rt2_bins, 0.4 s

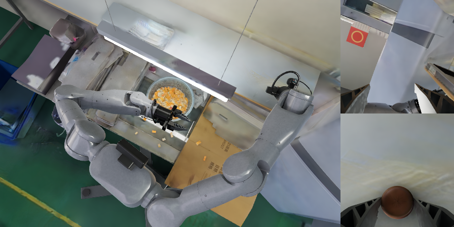R 678 -281 373, 55 20 -81, 33 -94 -1, 33. L 327 -51 300, 23 -97 0, 90 22 -38, 48. Camera 45 -164 1373, 24 18 -95, 62 -79 1

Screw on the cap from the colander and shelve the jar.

0 128 128 128 127 128 128 92 128 128 128 128 128 128 103
